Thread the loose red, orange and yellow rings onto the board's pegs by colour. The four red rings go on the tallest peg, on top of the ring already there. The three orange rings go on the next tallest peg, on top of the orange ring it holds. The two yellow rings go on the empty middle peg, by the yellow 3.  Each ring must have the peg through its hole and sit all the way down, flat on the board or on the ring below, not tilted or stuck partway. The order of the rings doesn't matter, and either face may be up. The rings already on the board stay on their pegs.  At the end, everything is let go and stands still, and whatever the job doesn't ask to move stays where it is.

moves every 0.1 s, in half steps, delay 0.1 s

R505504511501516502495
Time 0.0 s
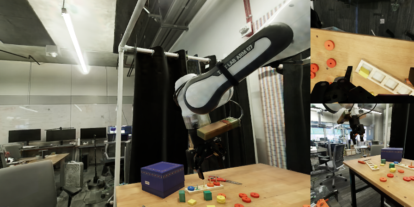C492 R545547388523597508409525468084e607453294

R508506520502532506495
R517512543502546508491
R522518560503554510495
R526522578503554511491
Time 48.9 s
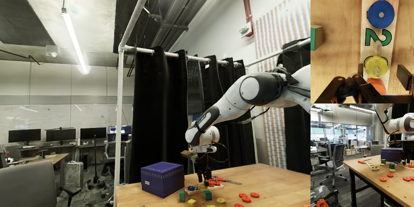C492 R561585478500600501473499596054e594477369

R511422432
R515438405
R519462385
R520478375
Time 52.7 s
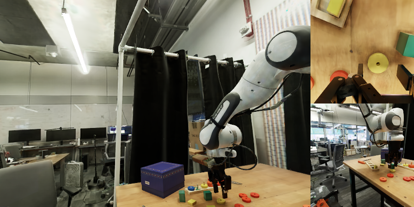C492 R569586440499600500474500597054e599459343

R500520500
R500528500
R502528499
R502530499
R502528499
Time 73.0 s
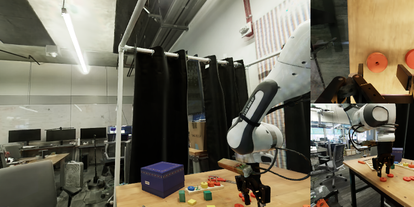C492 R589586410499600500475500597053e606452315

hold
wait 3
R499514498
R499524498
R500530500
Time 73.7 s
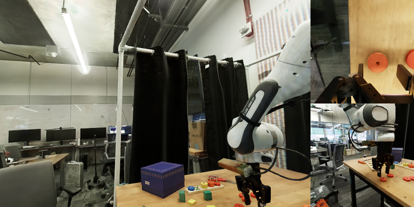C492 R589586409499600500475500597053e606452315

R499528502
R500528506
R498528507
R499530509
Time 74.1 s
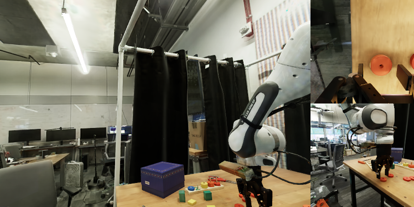C492 R589589409499600500475499597053e606452316

R499526509
R499526509
R499528509
R498522507
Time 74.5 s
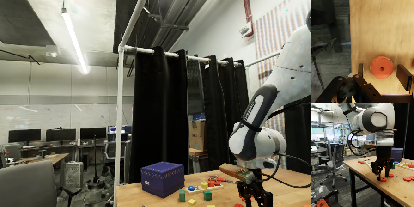C492 R589591409499600500475499597053e606452318

R498520507
R498514507499500498460
R498512507499500498460
R500510508499500498460
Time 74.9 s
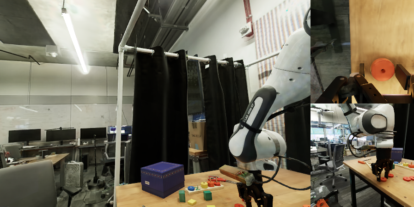C492 R589592409499600500475500597046e605452319

R500510508499500498460
R500510508499500498464
R500510508499500498464
R500510508499500498464
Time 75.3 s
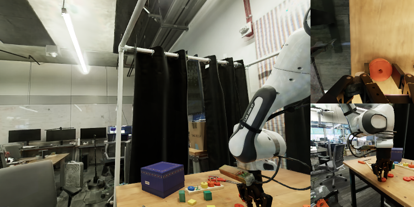C492 R589592409499600500474500597036e605452319

R500510508
R500510508
R500510506
R502510506
R502510506
R501510504
R501510504
R501510504
R501510504
R501510504
R501510504
R501510504
R501490504
R501472504
R502444506
R502416506
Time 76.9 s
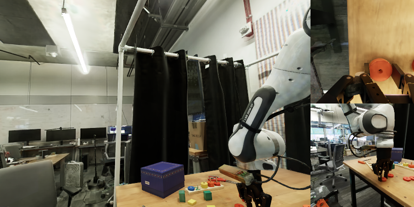C492 R588592410499600501474499597036e605452319

R498388528
R494372548
R489390566
R486418577
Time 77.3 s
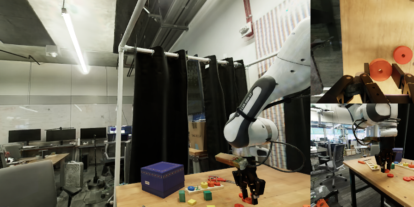C492 R587576417499600502474498597036e606452315

R485448582
R485474588493500498490
R483490595493500498490
R482498599493500498490
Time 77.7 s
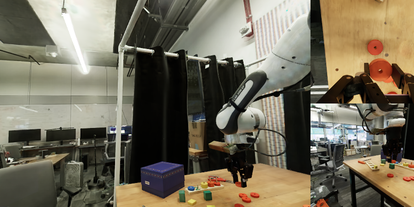C492 R585569429498600503474497597036e605452321

R483500603493500498490
R483500603493500496490
R483498603493500496490
R484498605494500495490
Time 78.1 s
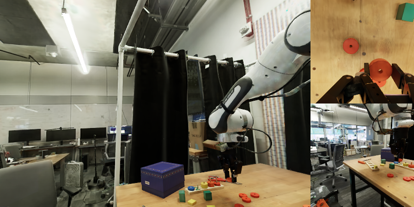C492 R582570443498600502474497597036e603455334

R484498605494500495490
R483498603494502495490
R483498603494502495490
R483498601494502495490
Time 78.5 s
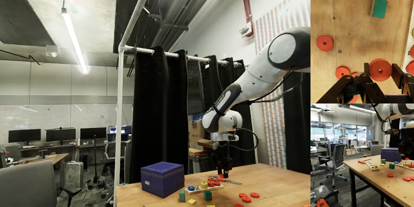C492 R579570457498600502474497596036e602460346

R483500595494502495490
R485500576494502495490
R488500564494502495490
R489498553494502495490
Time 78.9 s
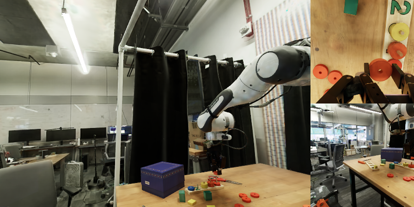C492 R577570469497600502474498596036e600466356

R491496545496502495490
R493496538496502495490
R494496529496502495490
R494496521496502495490
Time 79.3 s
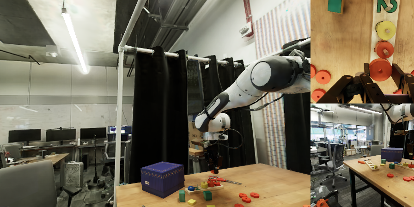C492 R576570476497600502474498596036e600469361

R495498518496502495490
R496500516496502495490
R496504514496502495490
R495504512496502493490
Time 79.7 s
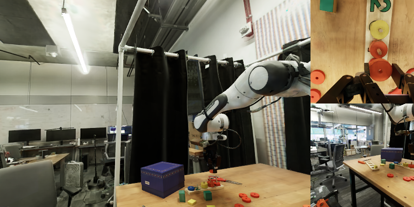C492 R575571478497600502474497596036e599471363

R496502507496502493490
R497498503496502495490
R498496501496502495490
R499494496496502495490
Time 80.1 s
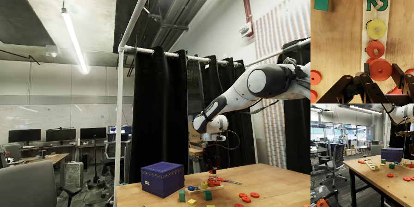C492 R575572480497600502474497596036e599473365

R499494496496502495490
R498494494496502495490
R498494494496502495490
R498494494496502495490
R498494494496502495490
R498494494496502495490
R499494496496500495490
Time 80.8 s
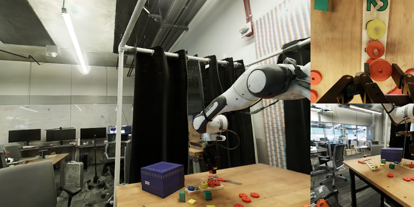C492 R575572480497600501474498597036e599473365

hold
hold
hold
R505502503
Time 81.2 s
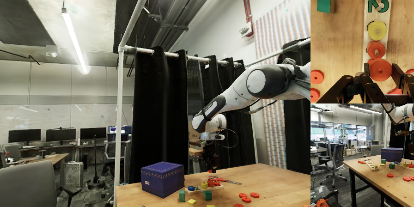C492 R575571479499600500474500597036e599473365

R502502501
hold
hold
hold
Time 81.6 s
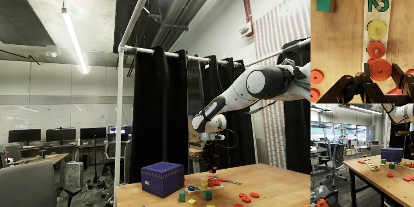C492 R575571479499600500474500597036e598473365

hold
R493502498
R484506495
R479516494
R481522493
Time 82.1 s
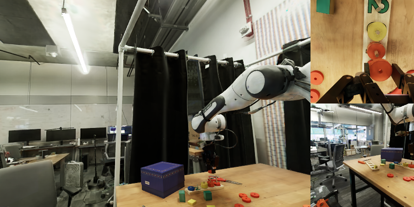C492 R573572479499600500474500597036e598474366

R486524494
R493520496
R498518499
R501518502
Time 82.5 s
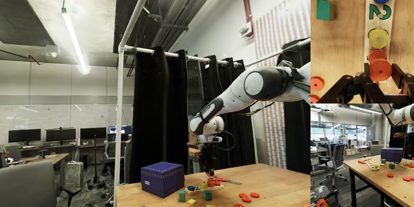C492 R571575478500600498474502597036e597475366

R501520502
R501518502
R501518502
R501516502
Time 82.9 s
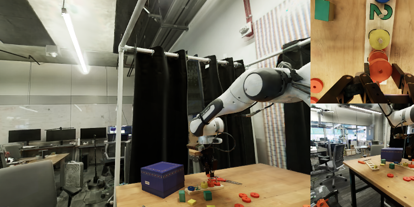C492 R571576478500600498474502597036e597475367

R501514502
R500510500
R500508500
R500506500
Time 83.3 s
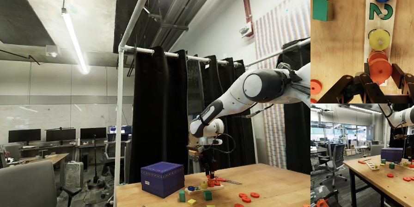C492 R571578478500600498474502597036e597476367

R500504500
R500504500
R501504498
R501502498
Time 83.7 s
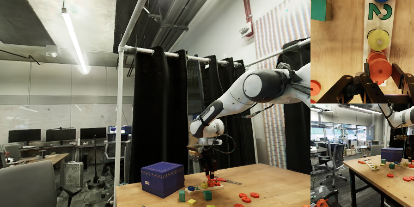C492 R571578478500600499474501597036e597476368

hold
hold
hold
hold
R503500495
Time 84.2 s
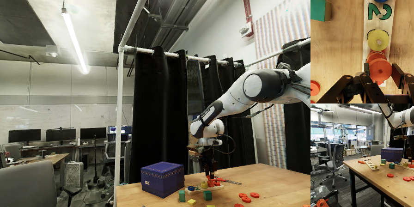C492 R571579479500600499474501597036e597476367

R503498495
R502496493
R502496493
R502496493
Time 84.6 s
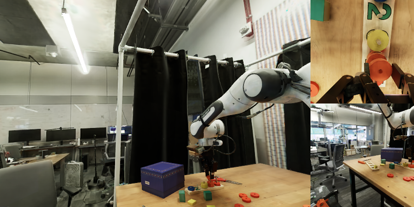C492 R571579479500600500474500597036e597475367

R502496493
R502496493
R503496495
R501496498
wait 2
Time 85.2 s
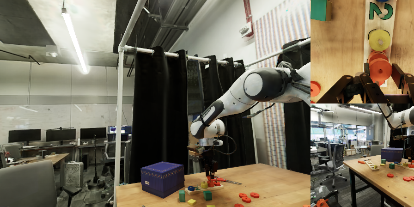C492 R571579478500600500474500597036e597475367

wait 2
R501504502
R499510502
R499516504
R498520507
R499522509
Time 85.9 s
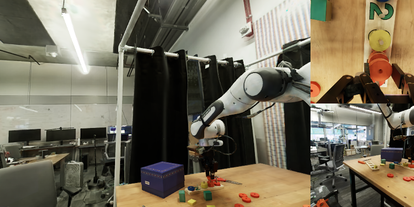C492 R571579478500600500474500597036e597475367

R499524511
R499528511
R497528511
R497528509
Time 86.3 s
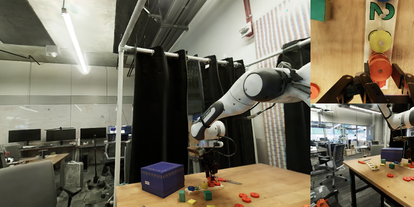C492 R571581478499600500474500597036e597475367

R497530509
R499526509
R499522509
R499516509
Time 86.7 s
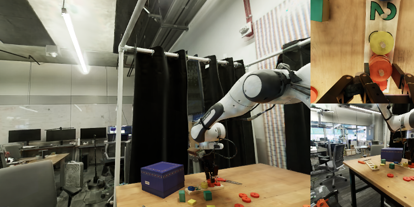C492 R571584478499600500474500597036e597476368

R499512509
R497512509
R497512509
R499512509
R499512509
R499512509
R499504509500500500517
R499498509500500500517
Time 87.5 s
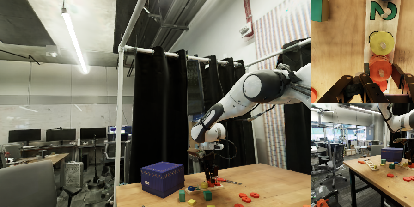C492 R571584478499600500474500597036e597476368

R499482509500500500517
R497466509500500500511
R505438503500516500500
R514416492498530501500
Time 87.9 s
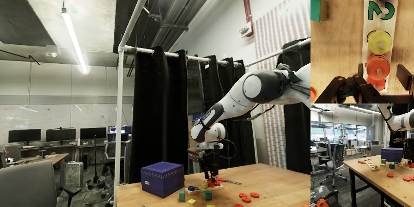C492 R571582480499600501476498597053e597475367

R538420466496536499500
R554432444496536501500
R566450428494534502500
R549470429495524504500
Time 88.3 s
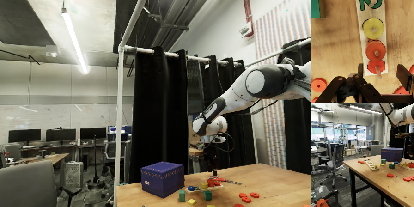C492 R577573478501600502491498600053e598472364

R550480424495524506500
R551486422495526506500
R559488419498530507500
R546488432500524506500
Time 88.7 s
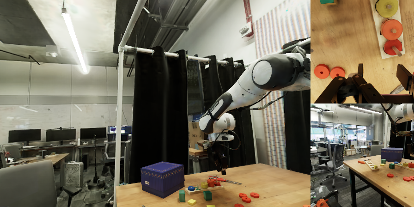C492 R588572469503600500506500600053e601466357

R548488431500524508500
R549486427500526508500
R558488422500530508500
R545486434502524506500
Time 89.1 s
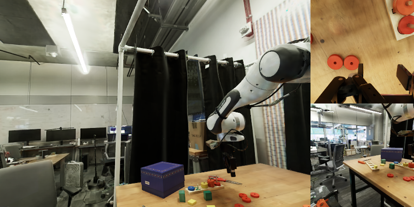C492 R598572461502600499518500598053e603462351

R547486434502524508500
R548486431502526508500
R557488426502530506500
R544486439502524506500
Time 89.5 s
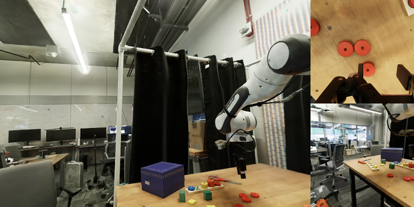C492 R607572453502600499531500595053e606459344

R544486439502524506500
R547486435502526506500
R556486431504530505500
R545486442504524505500
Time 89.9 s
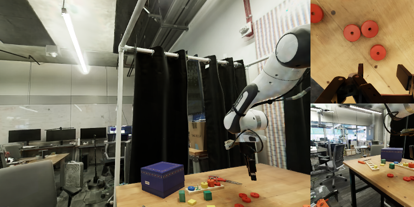C492 R616572445502600499543500590053e608456338

R548486439504524505500
R552486436504526505500
R561486431503528503500
R548486444503522503500
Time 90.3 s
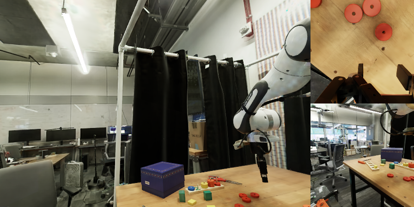C492 R624572439501600499553501585053e610455333

R550488443503524503500
R553490440502526501500
R562492435502528501500
R551492447504522501500
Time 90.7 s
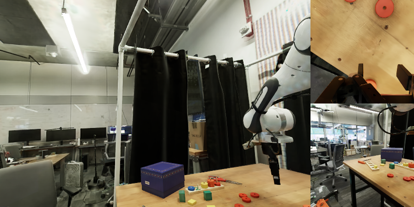C492 R634573430500600498565501576053e612453327

R551502447504522501500
R551514447504524501500
R552522444502526499500
R544518453502522499500
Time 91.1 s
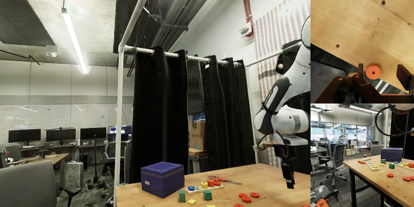C492 R641575424500600499572501569053e613453323

R531522465502522499500
R520522475504522501500
R514522483504522501500
R510522486502520501500
